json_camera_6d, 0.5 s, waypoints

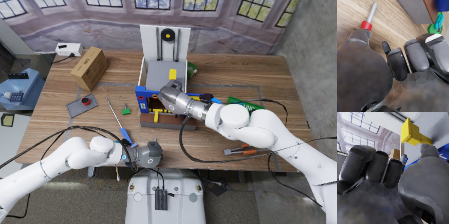R 13 -92 689, -2 -67 74, 98 15 16, 33, tips -54 -138 239, -50 -180 238, -21 -141 139, -5 -146 136, 10 -156 126. L -68 179 820, 10 -21 97, 99 14 -7, 30, tips -47 143 228, -46 182 227, -19 147 133, 2 149 132, 19 156 121. Camera 880, 2 -44 -90
{"right": {"position": [0.013, -0.092, 0.689], "rotation": [0.219, -0.727, -0.651, 0.976, 0.149, 0.161], "gripper": 0.033, "thumb": [-0.054, -0.138, 0.239], "index": [-0.050, -0.180, 0.238], "middle": [-0.021, -0.141, 0.139], "ring": [-0.005, -0.146, 0.136], "little": [0.010, -0.156, 0.126]}, "left": {"position": [-0.068, 0.179, 0.820], "rotation": [0.124, -0.968, -0.220, 0.987, 0.143, -0.072], "gripper": 0.030, "thumb": [-0.047, 0.143, 0.228], "index": [-0.046, 0.182, 0.227], "middle": [-0.019, 0.147, 0.133], "ring": [0.002, 0.149, 0.132], "little": [0.019, 0.156, 0.121]}}

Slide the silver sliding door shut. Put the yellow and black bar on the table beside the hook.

{"right": {"position": [0.015, -0.025, 0.646], "rotation": [0.295, -0.698, -0.652, 0.952, 0.154, 0.266], "gripper": 0.035, "thumb": [-0.054, -0.138, 0.239], "index": [-0.050, -0.179, 0.238], "middle": [-0.021, -0.141, 0.139], "ring": [-0.005, -0.146, 0.136], "little": [0.010, -0.156, 0.126]}, "left": {"position": [-0.061, 0.110, 0.785], "rotation": [0.098, -0.959, -0.266, 0.991, 0.120, -0.066], "gripper": 0.033, "thumb": [-0.047, 0.143, 0.228], "index": [-0.046, 0.182, 0.227], "middle": [-0.019, 0.147, 0.133], "ring": [0.002, 0.149, 0.132], "little": [0.019, 0.156, 0.121]}}
